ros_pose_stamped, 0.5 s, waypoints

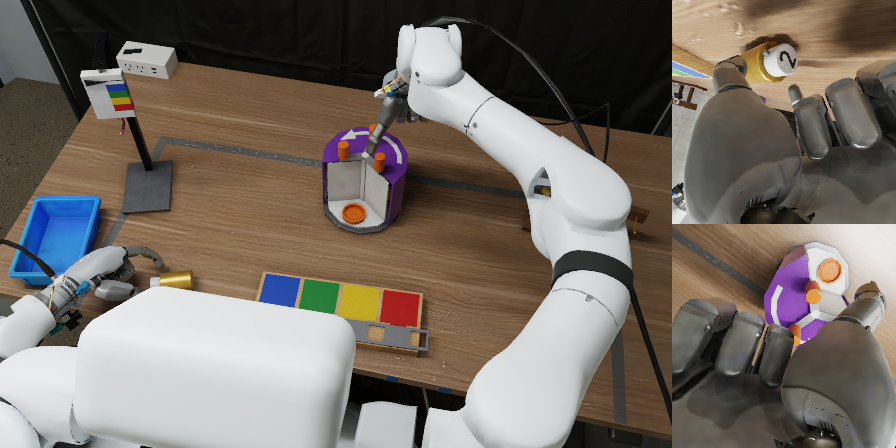R 646 -56 237, -30 12 -95, -93 17 31, 93, tips -35 -103 244, -33 -216 245, -3 -139 141, 17 -141 135, 35 -148 125. L 388 349 35, 18 -61 -77, 96 29 -1, 55, tips -66 133 225, -65 199 226, -30 149 127, -9 151 124, 10 157 116. Camera -168 -104 1093, 58 10 -81, 17 -98 0
right_pose: {position: {x: 0.6459, y: -0.0558, z: 0.2367}, orientation: {x: 0.629, y: -0.760, z: -0.142, w: 0.078}}
right_gripper: {position: 0.0930}
right_thumb: {thumb_x: -0.0351, thumb_y: -0.1032, thumb_z: 0.2438}
right_index: {index_x: -0.0329, index_y: -0.2162, index_z: 0.2446}
right_middle: {middle_x: -0.0032, middle_y: -0.1392, middle_z: 0.1414}
right_ring: {ring_x: 0.0169, ring_y: -0.1409, ring_z: 0.1349}
right_little: {little_x: 0.0349, little_y: -0.1476, little_z: 0.1247}
left_pose: {position: {x: 0.3880, y: 0.3488, z: 0.0352}, orientation: {x: 0.559, y: 0.757, z: -0.204, w: 0.271}}
left_gripper: {position: 0.0548}
left_thumb: {thumb_x: -0.0660, thumb_y: 0.1330, thumb_z: 0.2250}
left_index: {index_x: -0.0646, index_y: 0.1992, index_z: 0.2262}
left_middle: {middle_x: -0.0300, middle_y: 0.1494, middle_z: 0.1273}
left_ring: {ring_x: -0.0091, ring_y: 0.1513, ring_z: 0.1242}
left_little: {little_x: 0.0104, little_y: 0.1571, little_z: 0.1160}

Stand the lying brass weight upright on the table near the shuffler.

right_pose: {position: {x: 0.6458, y: -0.0557, z: 0.2368}, orientation: {x: 0.629, y: -0.760, z: -0.141, w: 0.079}}
right_gripper: {position: 0.0948}
right_thumb: {thumb_x: -0.0351, thumb_y: -0.1034, thumb_z: 0.2438}
right_index: {index_x: -0.0328, index_y: -0.2158, index_z: 0.2447}
left_pose: {position: {x: 0.3963, y: 0.3273, z: 0.0151}, orientation: {x: 0.557, y: 0.757, z: -0.204, w: 0.274}}
left_gripper: {position: 0.0581}
left_thumb: {thumb_x: -0.0659, thumb_y: 0.1332, thumb_z: 0.2250}
left_index: {index_x: -0.0646, index_y: 0.1991, index_z: 0.2262}
left_ring: {ring_x: -0.0091, ring_y: 0.1514, ring_z: 0.1241}
